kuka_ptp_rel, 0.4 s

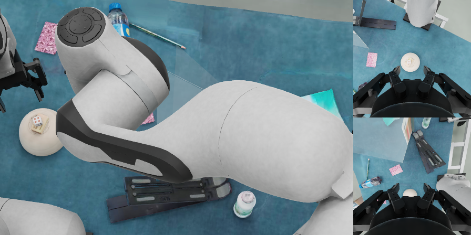R joints 47 -11 9 -140 3 129 104, 256 130 234, -1 0 -100, -100 10 1, 72. L joints -3 -17 20 -156 4 123 124, 299 330 157, -27 -12 -95, -40 92 0, 70. Camera -113 -34 1219, 35 3 -93, 8 -100 0

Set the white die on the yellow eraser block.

END
